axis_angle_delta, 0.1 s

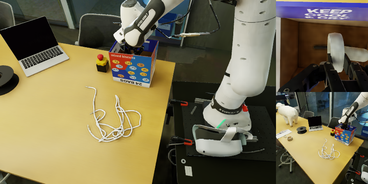R 463 -314 124, -1 -14 -99, -99 10 -1, 25. Camera 339 521 839, 7 -62 -78, -99 -11 0

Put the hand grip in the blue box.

position: 0.5 -0.4 -4.8; rotation: 0.16 0.71 0.69 0.6; gripper: 0.0
